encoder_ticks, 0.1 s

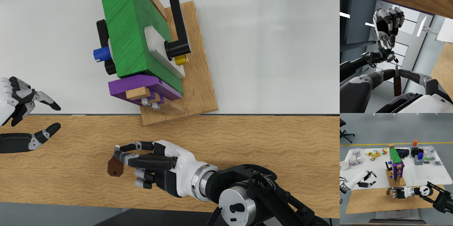R joints 26 -12 35 92 0 -17 -37, 284 74 181, 2 98 21, 27 20 -94, 3, tips -4 124 201, -4 149 205, -13 120 143, -34 125 144, -52 130 146. L joints -24 59 -17 -100 73 36 -28, 330 162 227, 11 -88 -47, 85 -17 50, 26, tips 10 112 206, 12 159 211, 20 119 144, 41 125 145, 59 131 146. Camera 317 -162 859, 6 22 -97, 12 -97 -21
2343,1908,2441,3100,2051,1852,1631,3,-4,124,201,-4,149,205,-13,120,143,-34,125,144,-52,130,146,1780,2724,1854,915,2883,2453,1729,26,10,112,206,12,159,211,20,119,144,41,125,145,59,131,146

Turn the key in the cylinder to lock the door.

2339,1948,2473,3083,2113,1783,1623,0,-4,124,201,-4,149,205,-13,120,143,-34,125,144,-52,130,146,1793,2745,1860,902,2987,2524,1753,23,10,112,206,12,159,211,20,119,144,41,125,145,59,131,146
